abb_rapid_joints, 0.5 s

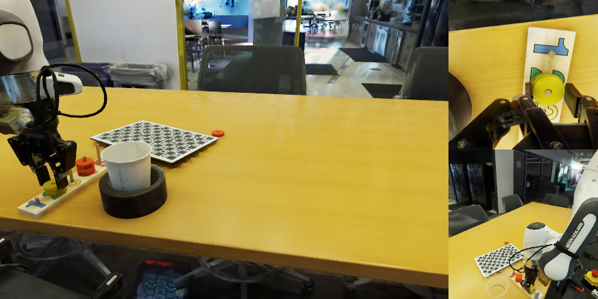R joints -2 -1 25 -163 -1 162 19, 333 142 36, -1 0 -100, -8 100 0, 37. Camera -8 -364 349, 83 34 -44, 38 -93 -1
MoveAbsJ [-2.2,-1.3,25.0,-162.7,-1.3,161.9,19.0], vmax, fine, tool0;
g_MoveTo 37.1;

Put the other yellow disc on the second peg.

MoveAbsJ [-2.6,-0.5,24.9,-162.2,-1.7,162.3,18.8], vmax, fine, tool0;
g_MoveTo 0.2;
